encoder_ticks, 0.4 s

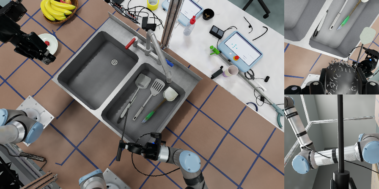R joints 61 -69 105 -23 -56 -95, 340 -229 292, -43 88 18, -12 15 -98, 17. L joints -74 -81 -82 -117 51 -15, 440 183 486, 5 -65 -76, 55 -62 56, 40. Camera 492 -229 976, 13 12 -98, 64 -77 -1
2745,1261,3240,1789,1413,964,17,1204,1122,1113,716,2628,1876,40

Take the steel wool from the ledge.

2745,1261,3240,1789,1413,964,0,1251,1093,1253,604,2733,1852,0
